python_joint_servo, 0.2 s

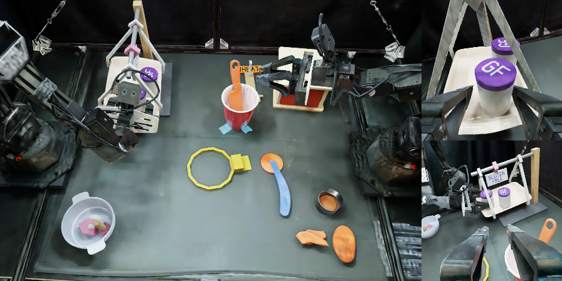R joints -14 -31 60 3 -23 9, 89 -106 260, 25 96 -14, 94 -28 -20, 22. L joints -17 8 46 64 82 -135, 123 214 111, 93 1 -36, -7 -98 -20, 55. Camera -427 -3 812, 52 1 -85, 3 -100 0
right.servo_j([-0.244, -0.539, 1.056, 0.059, -0.394, 0.156])
right.gripper.move(0.022)
left.servo_j([-0.301, 0.143, 0.810, 1.109, 1.430, -2.363])
left.gripper.move(0.055)

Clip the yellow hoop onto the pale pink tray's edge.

left.servo_j([-0.351, 0.133, 0.794, 1.069, 1.464, -2.354])
